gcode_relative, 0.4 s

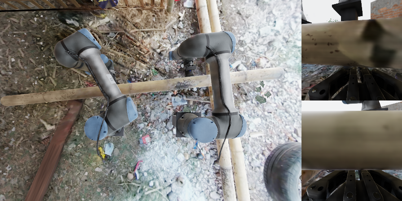R 293 -354 138, -99 -9 14, -10 99 -3, 9. L 242 334 120, -97 -24 10, -24 97 -3, 9. Camera 88 -20 1159, 9 2 -100, 1 -100 -2

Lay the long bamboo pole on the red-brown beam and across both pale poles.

T1 G91 G1 X-2.7 Y-22.1 Z-0.5 A0.1 B0.0 C0.6 S8.3
T2 G91 G1 X-9.9 Y-22.6 Z0.1 A0.0 B-0.6 C0.5 S9.1
